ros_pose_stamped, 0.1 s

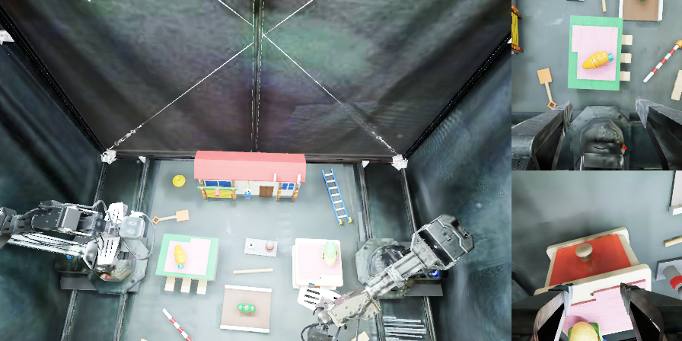R -93 -207 143, 33 1 -94, 25 96 10, 43. L 2 306 330, 0 -45 -89, -100 0 0, 64. Camera -216 4 1238, 43 -1 -90, 2 -100 2
right_pose: {position: {x: -0.0928, y: -0.2073, z: 0.1432}, orientation: {x: 0.132, y: 0.977, z: 0.027, w: 0.167}}
right_gripper: {position: 0.0432}
left_pose: {position: {x: 0.0024, y: 0.3059, z: 0.3305}, orientation: {x: 0.688, y: -0.688, z: 0.163, w: 0.163}}
left_gripper: {position: 0.0644}

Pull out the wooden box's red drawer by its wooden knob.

right_pose: {position: {x: -0.1007, y: -0.2181, z: 0.1076}, orientation: {x: 0.031, y: 0.977, z: 0.003, w: 0.209}}
right_gripper: {position: 0.0423}
left_pose: {position: {x: 0.0025, y: 0.3059, z: 0.3305}, orientation: {x: 0.688, y: -0.688, z: 0.163, w: 0.163}}
